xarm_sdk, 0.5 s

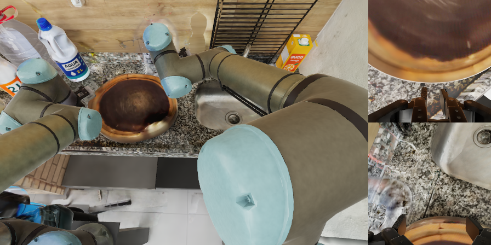R 614 59 104, 29 -9 -95, -89 -38 -24, 87. L 406 380 77, 0 0 -100, -67 -74 0, 22. Camera 87 -6 745, 46 2 -89, 3 -100 -1
right.set_servo_cartesian([613.7, 58.6, 104.0, -165.7, -10.9, -69.8])
right.set_gripper_position(848)
left.set_servo_cartesian([406.4, 380.4, 77.0, -180.0, 0.2, -42.2])
left.set_gripper_position(215)

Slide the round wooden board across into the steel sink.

right.set_servo_cartesian([609.2, 76.5, 91.6, -166.1, -11.8, -66.8])
right.set_gripper_position(849)
left.set_servo_cartesian([406.3, 380.5, 76.8, -180.0, 0.2, -42.2])
left.set_gripper_position(220)
